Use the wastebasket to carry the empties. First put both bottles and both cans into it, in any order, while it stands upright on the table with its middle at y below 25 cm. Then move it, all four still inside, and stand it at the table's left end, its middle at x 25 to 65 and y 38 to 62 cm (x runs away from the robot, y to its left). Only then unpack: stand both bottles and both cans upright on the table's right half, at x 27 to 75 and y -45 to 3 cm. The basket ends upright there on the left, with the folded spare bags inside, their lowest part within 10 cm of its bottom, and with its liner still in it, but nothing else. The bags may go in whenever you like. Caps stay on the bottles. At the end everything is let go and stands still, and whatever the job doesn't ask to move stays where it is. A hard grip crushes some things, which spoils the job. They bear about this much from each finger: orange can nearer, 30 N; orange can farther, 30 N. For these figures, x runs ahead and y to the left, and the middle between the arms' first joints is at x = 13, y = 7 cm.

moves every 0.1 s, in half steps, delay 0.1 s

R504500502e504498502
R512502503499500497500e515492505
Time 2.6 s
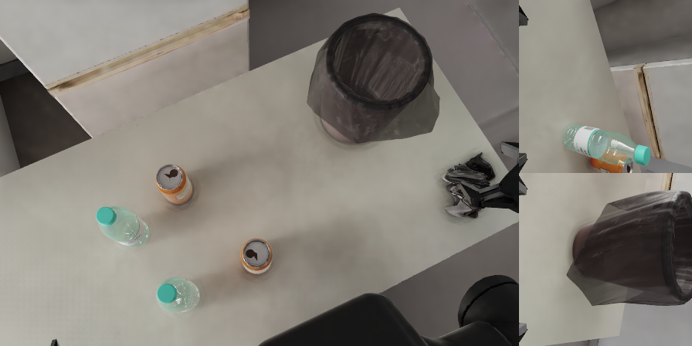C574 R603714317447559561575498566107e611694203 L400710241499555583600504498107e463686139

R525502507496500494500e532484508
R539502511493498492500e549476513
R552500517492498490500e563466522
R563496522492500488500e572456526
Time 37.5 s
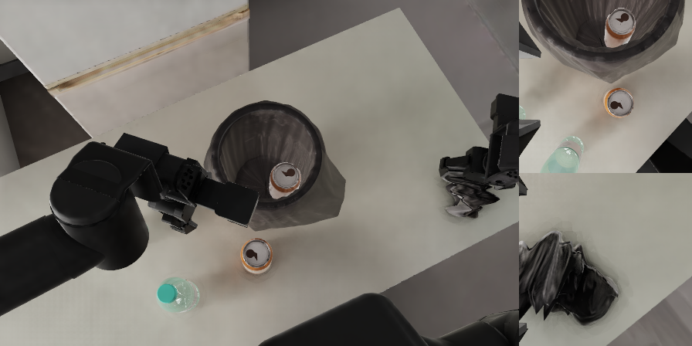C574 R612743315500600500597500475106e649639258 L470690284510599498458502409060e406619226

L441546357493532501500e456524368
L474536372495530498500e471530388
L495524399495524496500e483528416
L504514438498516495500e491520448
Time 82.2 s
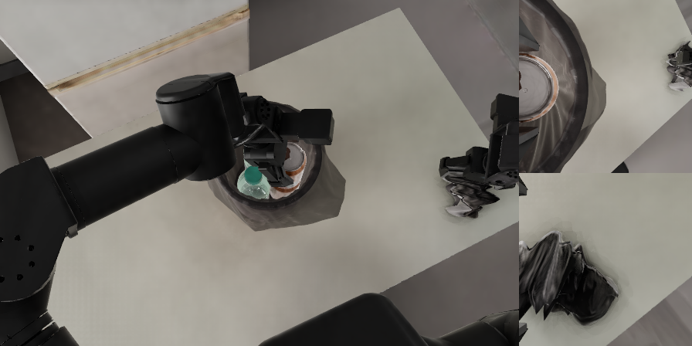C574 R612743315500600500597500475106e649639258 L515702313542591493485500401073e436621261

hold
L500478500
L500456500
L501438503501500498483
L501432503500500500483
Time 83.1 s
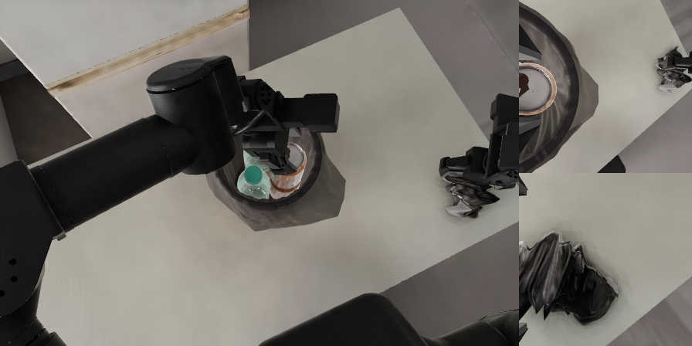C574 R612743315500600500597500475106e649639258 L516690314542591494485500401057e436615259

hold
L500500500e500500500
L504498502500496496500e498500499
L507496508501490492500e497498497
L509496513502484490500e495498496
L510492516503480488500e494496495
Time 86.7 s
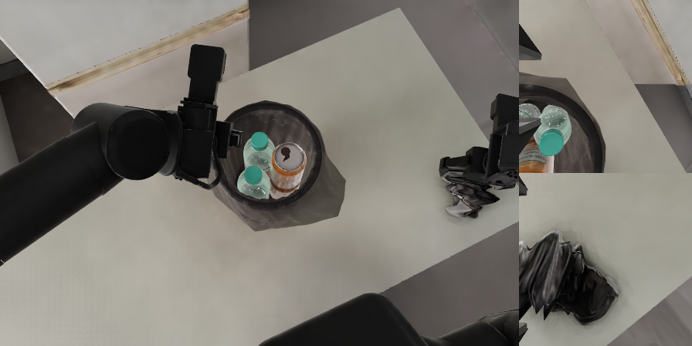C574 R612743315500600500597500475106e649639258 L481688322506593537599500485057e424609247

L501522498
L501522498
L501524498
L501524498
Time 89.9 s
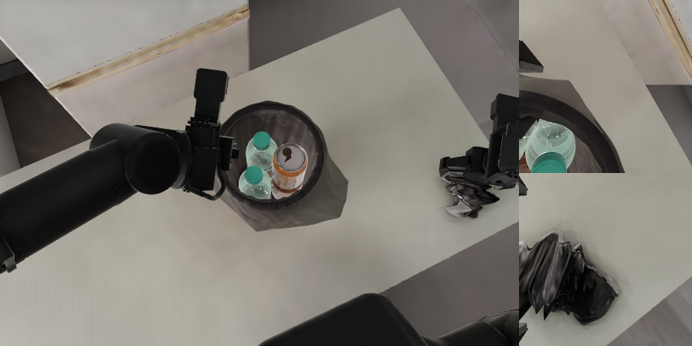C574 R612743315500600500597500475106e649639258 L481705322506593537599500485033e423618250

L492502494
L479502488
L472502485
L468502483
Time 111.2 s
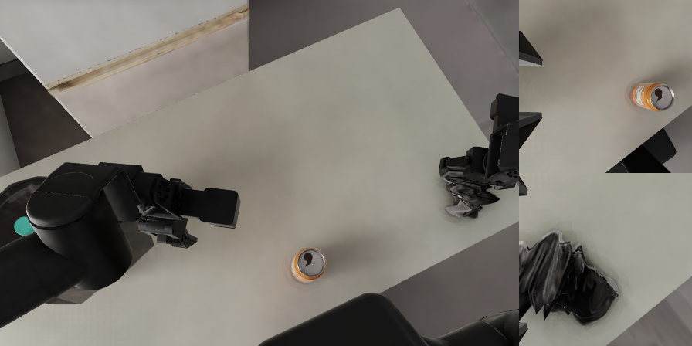C574 R612743315500600500597500475106e649639258 L459691286518598499494501400047e404618218

L244464479504440515500e469516354
L277476450501444507500e479538366
L323494436500452500500e487554387
L373508436498462495500e496558412
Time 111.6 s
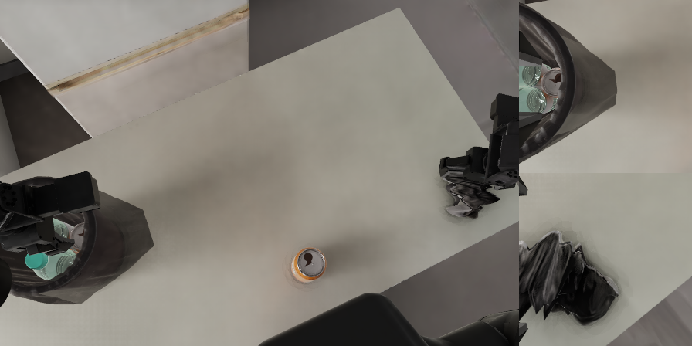C574 R612743315500600500597500475106e649639258 L413686278510599505532502405047e399622193

L417514450499472493500e498552440
L454510471500484496500e501534468
L481504489499494497500e500514489
L494500499
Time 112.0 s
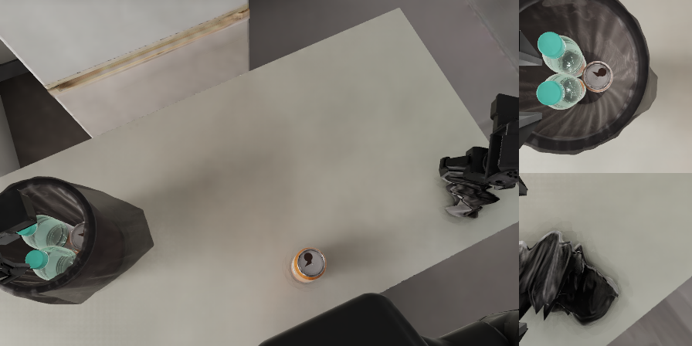C574 R612743315500600500597500475106e649639258 L403688271513599506543500410047e398630183

hold
hold
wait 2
L505510498502492501500
L512522497502484501500
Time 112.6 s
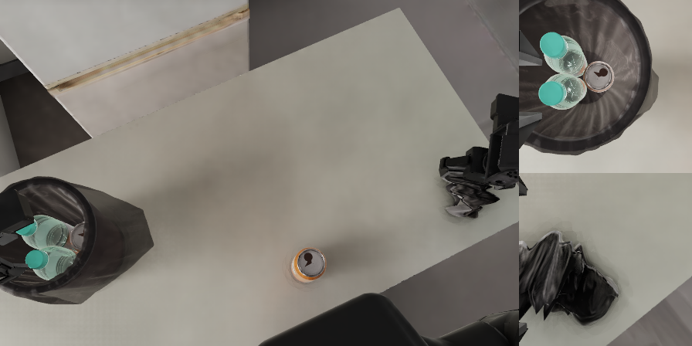C574 R612743315500600500597500475106e649639258 L402689271513599506545500411047e398630183

L518528495500482500500
L515522496498486499500
L508522497498494499500
L503526499
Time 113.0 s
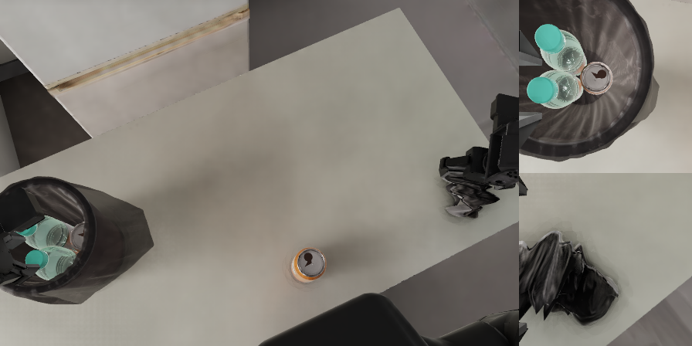C574 R612743315500600500597500475106e649639258 L404693271512599508554500416047e398631183

L501532498
L502534496
L502534496
L502532496
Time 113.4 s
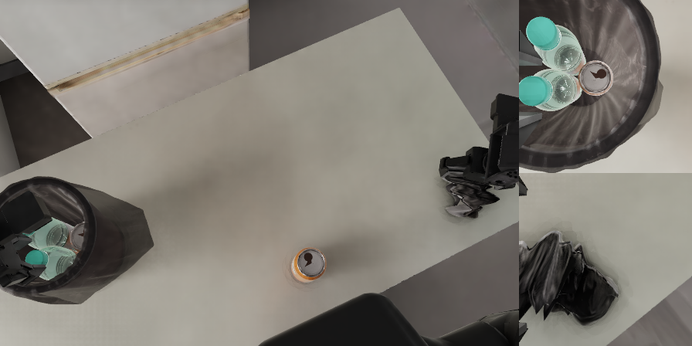C574 R612743315500600500597500475106e649639258 L404698271512599508554501416047e398631184

L502532496
L501520498498500499475
L501510498498500499475
L499502497500500500483
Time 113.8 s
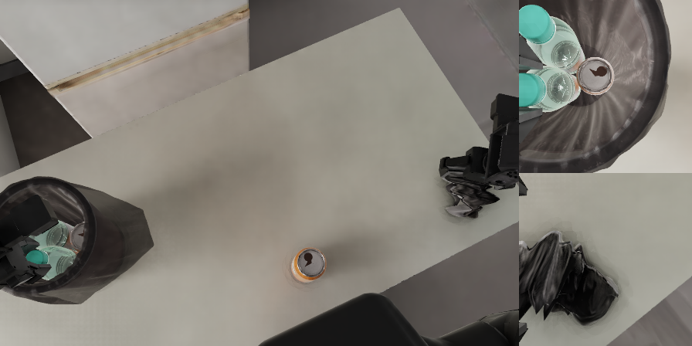C574 R612743315500600500597500475106e649639258 L405703271512599508554500416036e398631185

L499502497500500500490
L501502498500500500490
L501502498500500500490
L500474500
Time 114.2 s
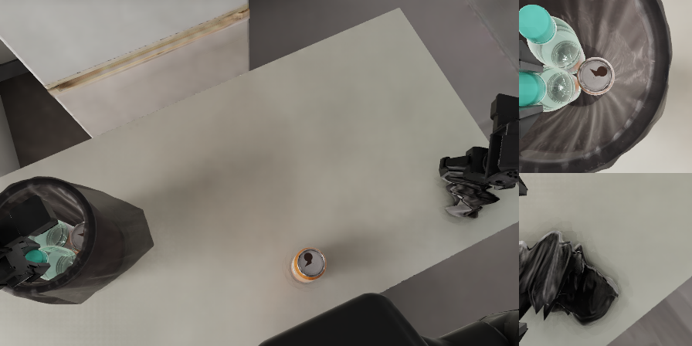C574 R612743315500600500597500475106e649639258 L405703271512599508554500416033e398631184

L500444500
L498422504
L498418505
L498418505
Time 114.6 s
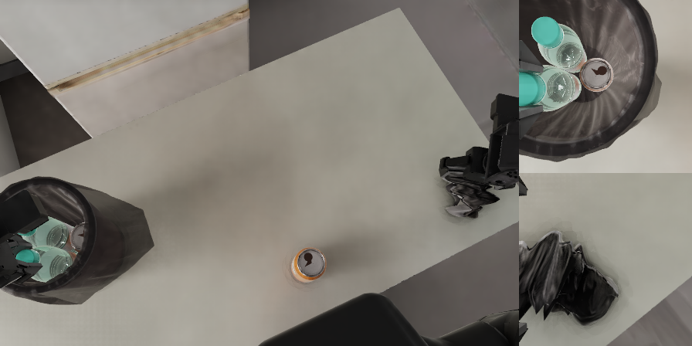C574 R612743315500600500597500475106e649639258 L405691270513599506554498416033e398630184

L498416505
L498404505
L498392505
L498382505
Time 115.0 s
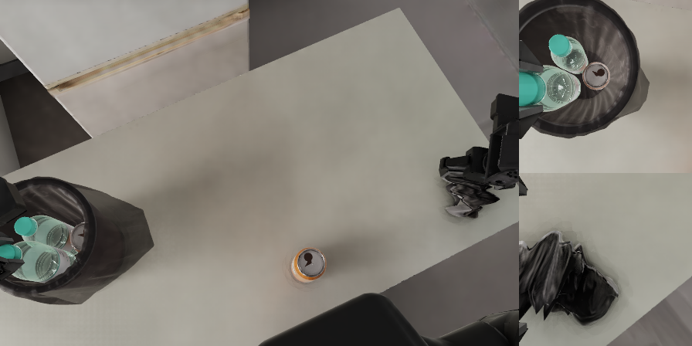C574 R612743315500600500597500475106e649639258 L405676270513599506554498416033e399626184

L498378505
L496376505
L497376503e523422508
L513380506e531412509
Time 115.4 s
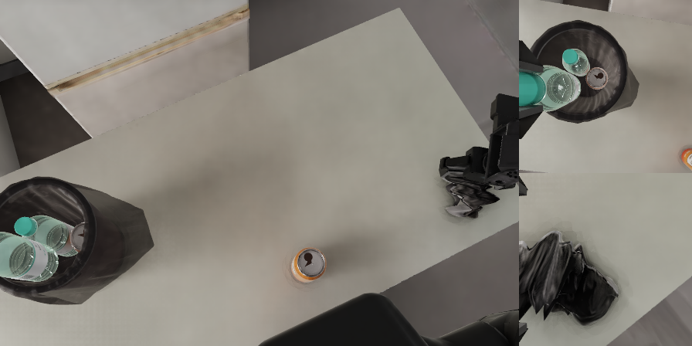C574 R612743315500600500597500475106e649639258 L405650270513599506553498415033e402613186

L523384508
L553402513
L576412517
L587418517e555414520
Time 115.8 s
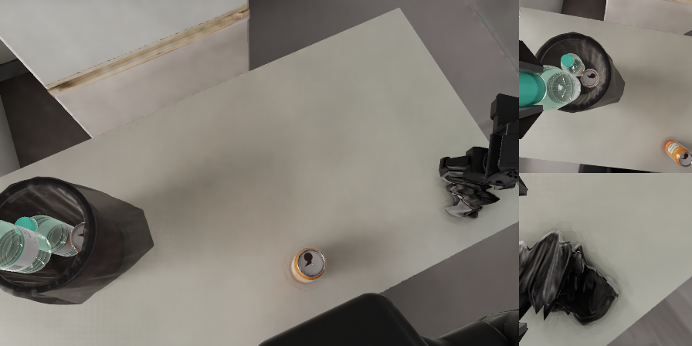C574 R612743315500600500597500475106e649639258 L413632272513599507554499416033e408600188

L586420519e563412520
L546448510
L512482503
hold
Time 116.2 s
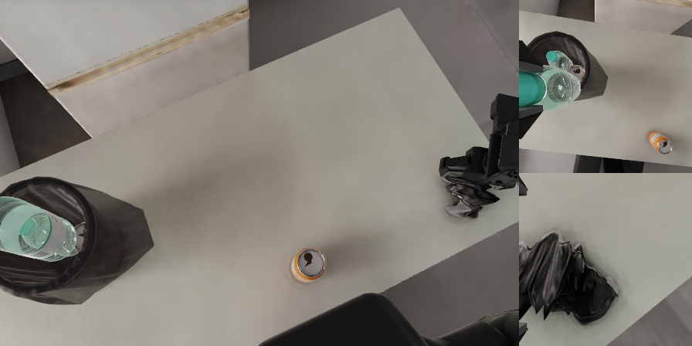C574 R612743315500600500597500475106e649639258 L426620275512599507554500416033e416587192

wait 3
L505504509498504504490e505494509
L523520537498516514490e516482533
L554548570495534526490e528472570
L594580597492554532490e541468604
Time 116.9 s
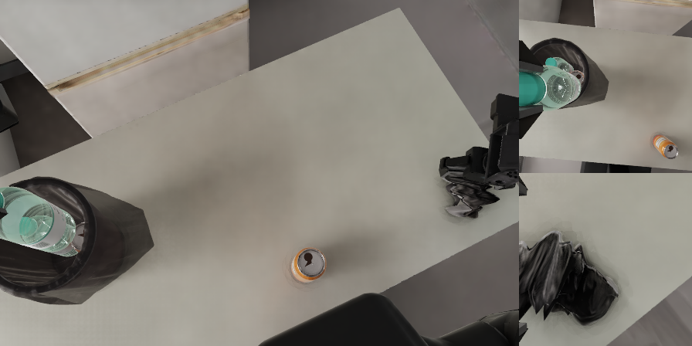C574 R612743315500600500597500475106e649639258 L430624282503600506544505410033e420584200

L637616610490570528490e552476633
L684652603487582518490e563492653
L726680573487590505490e572514662
L755690527484592491490e576536657
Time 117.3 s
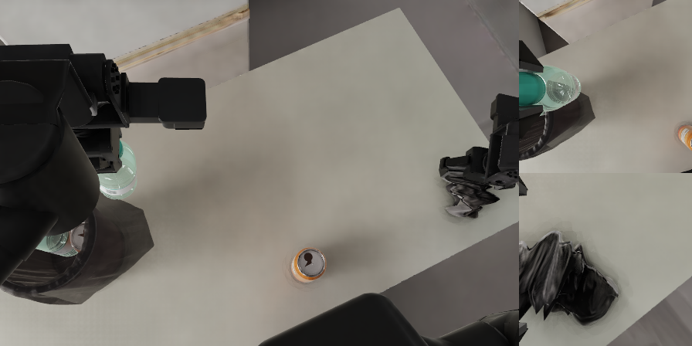C574 R612743315500600500597500475106e649639258 L459647301491599505498505400033e429582222

L760678477481584478490e577552642
L741650437479572473490e572558618
L690608423483554475490e556554585
L617560441489532482490e535536549
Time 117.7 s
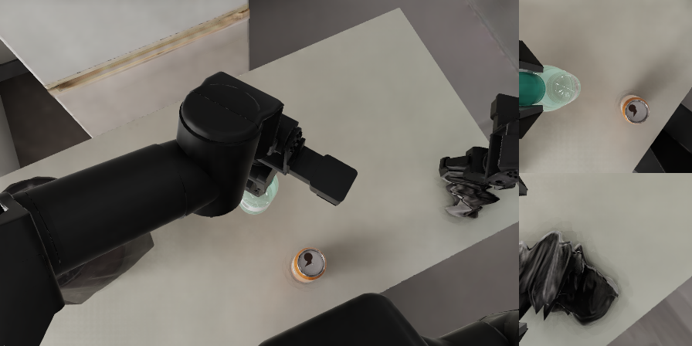C574 R612743315500600500597500475106e649639258 L507679297505600496446500416033e443590247

L548524471493514490490e513516519
L512504492
hold
hold
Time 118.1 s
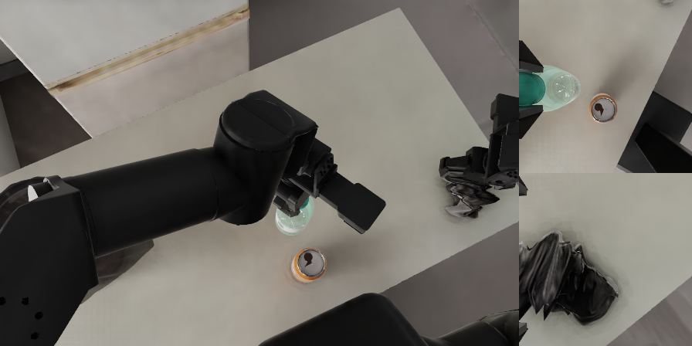C574 R612743315500600500597500475106e649639258 L517684291511599491437500422033e447594252

hold
L503512499
L502524501
L498532499
L498532499e489534519
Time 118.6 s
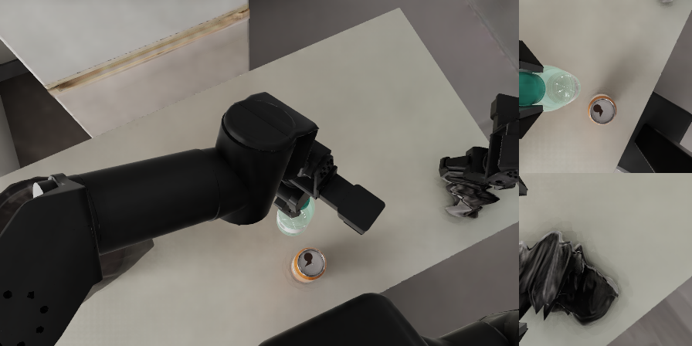C574 R612743315500600500597500475106e649639258 L518687292511599491437500422033e447595253

L499524497e486536518
L504524495
L503526497
L501530498
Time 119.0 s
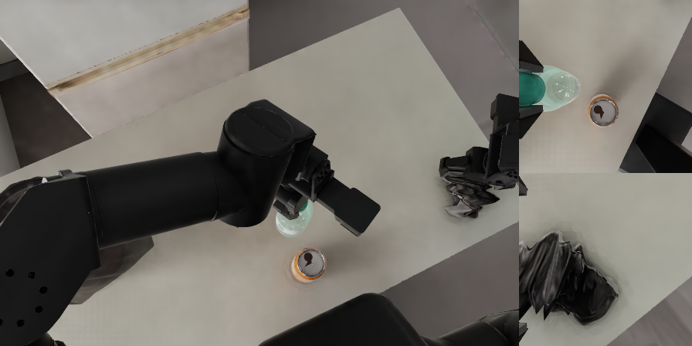C574 R612743315500600500597500475106e649639258 L518693292511599491437500422033e445601257

L499532497e490538517
L499532497e487544518
L502526495
L502524496
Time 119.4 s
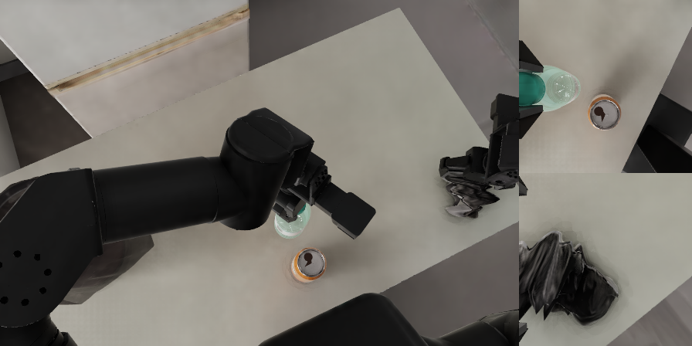C574 R612743315500600500597500475106e649639258 L518699291511599491437500422033e444607259

L500528500
L499532497e494538513
L499524497e491538511
L504514495
